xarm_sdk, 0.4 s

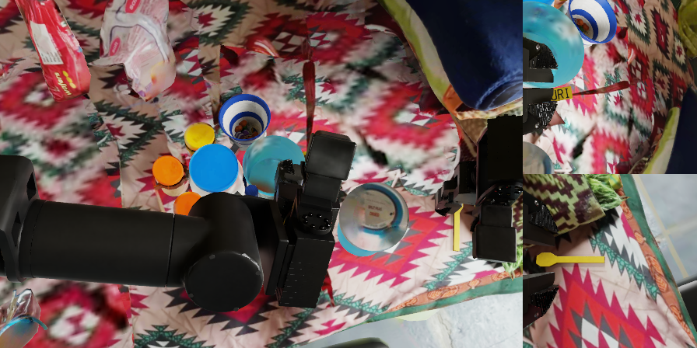R 299 -394 66, -7 -16 -98, 38 91 -18, 31. L 396 -115 185, 66 -23 -71, -41 -91 -10, 6. Camera 158 6 865, 34 -8 -94, -23 -97 0
right.set_servo_cartesian([298.6, -394.1, 65.9, -169.7, -0.1, 157.5])
right.set_gripper_position(323)
left.set_servo_cartesian([395.7, -115.0, 184.7, -172.1, -44.0, -30.0])
left.set_gripper_position(63)

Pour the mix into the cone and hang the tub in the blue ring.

right.set_servo_cartesian([298.8, -394.0, 66.0, -169.8, -0.1, 157.6])
right.set_gripper_position(326)
left.set_servo_cartesian([395.2, -114.7, 172.3, -172.1, -44.0, -29.9])
left.set_gripper_position(0)
